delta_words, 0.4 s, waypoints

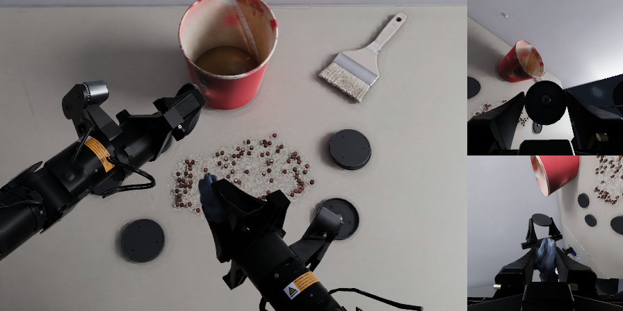R -21 583 194, -59 13 80, -31 88 -37, 33. L -78 604 331, 60 33 73, 57 -81 -10, 73. Camera 850, -1 92 40, 100 1 0

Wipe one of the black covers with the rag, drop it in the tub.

R right 19 down 2 tipnear 1 cw 1 close 33 L right 20 down 12 away 66 tipaway 5 tipleft 13 close 41
